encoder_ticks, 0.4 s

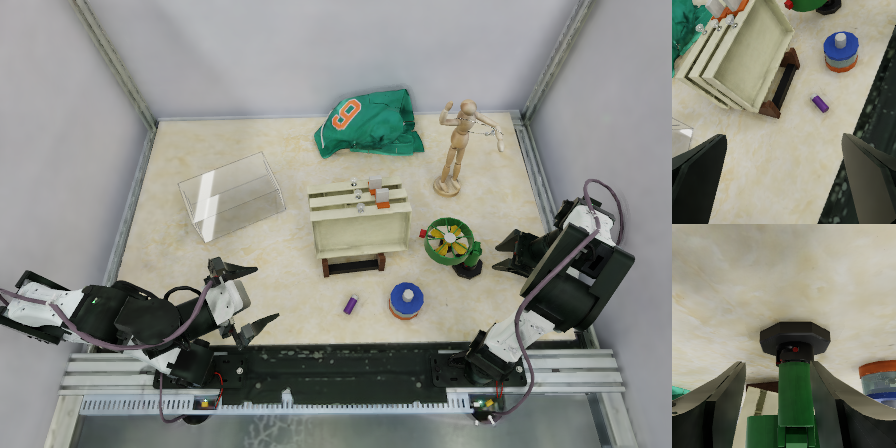R joints -38 94 58 -58 -16 72, 244 -392 55, 10 27 -96, -94 34 -1, 48. L joints -105 28 51 -44 -45 0, 79 121 293, 51 -82 -25, -86 -45 -25, 84. Camera -165 -23 952, 50 2 -87, 0 -100 -3
1620,3121,2709,1389,1863,2863,48,848,2369,2633,1547,1536,2051,84

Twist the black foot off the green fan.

1613,3121,2690,1376,1831,2841,48,839,2382,2640,1544,1540,2043,85
